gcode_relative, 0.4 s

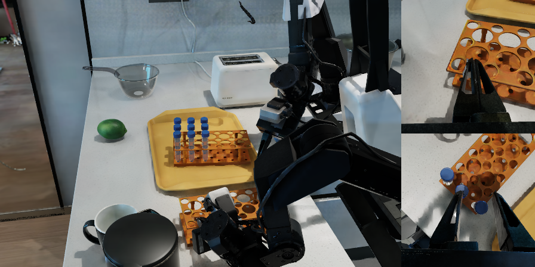R 269 27 147, 46 48 -74, 73 -68 2, 35. L 429 119 67, 38 -88 -30, -92 -38 -4, 0. Camera 491 745 658, -8 -85 -51, -100 10 0

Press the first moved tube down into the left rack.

T1 G91 G1 X-3.3 Y46.3 Z-6.6 A0.0 B0.0 C0.0 S36.1
T2 G91 G1 X0.0 Y0.1 Z-0.6 A0.0 B-0.1 C0.0 S0.0
